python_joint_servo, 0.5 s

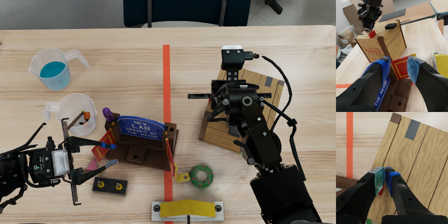R joints 21 14 -21 91 15 -21 -69, 382 -122 169, 59 1 -81, 2 -100 0, 0. L joints -20 -59 63 73 -1 -23 -67, 222 106 201, 19 -98 -5, -93 -17 -32, 22. Camera 1 2 865, 43 0 -90, 0 -100 0
right.servo_j([0.366, 0.241, -0.374, 1.596, 0.256, -0.366, -1.207])
right.gripper.move(0.000)
left.servo_j([-0.351, -1.031, 1.102, 1.277, -0.019, -0.396, -1.177])
left.gripper.move(0.022)

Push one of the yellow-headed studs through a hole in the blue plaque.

right.servo_j([0.403, 0.263, -0.357, 1.626, 0.272, -0.365, -1.295])
left.gripper.move(0.023)
